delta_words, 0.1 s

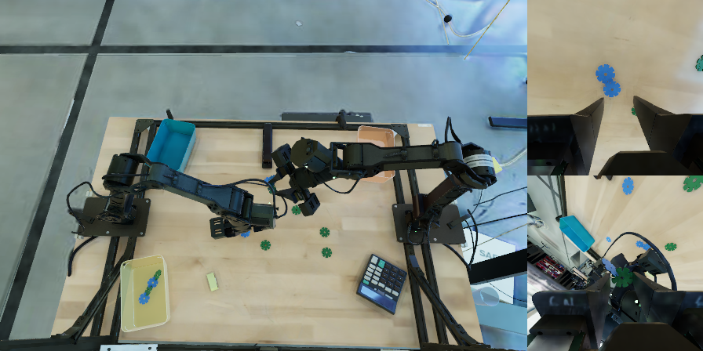R 32 803 333, -71 71 2, 48 50 -72, 32. L -50 980 264, 12 99 0, 98 -12 17, 42. Camera 1027, 0 91 42, 100 0 0

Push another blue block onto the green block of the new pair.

R right 0 tipaway 0 close 5 L left 6 down 13 away 3 tipnear 1 ccw 10 tipleft 5 close 1
